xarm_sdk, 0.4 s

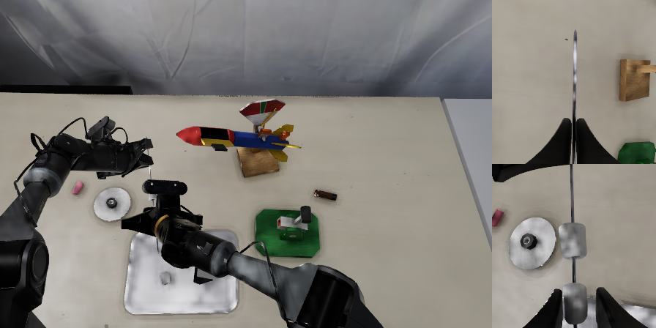R 304 156 133, 52 37 -77, 17 -93 -34, 23. L 436 190 139, 37 -54 -76, 15 -77 62, 2. Camera -4 -3 926, 48 -5 -88, -2 -100 4
right.set_servo_cartesian([303.9, 155.7, 132.8, -156.2, -33.2, -3.2])
right.set_gripper_position(199)
left.set_servo_cartesian([435.6, 190.4, 138.6, 140.5, -11.4, 20.6])
left.set_gripper_position(13)

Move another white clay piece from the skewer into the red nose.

right.set_servo_cartesian([305.6, 157.2, 135.7, -155.6, -33.3, -3.5])
right.set_gripper_position(184)
left.set_servo_cartesian([435.5, 190.4, 138.5, 140.6, -11.4, 20.6])
left.set_gripper_position(0)
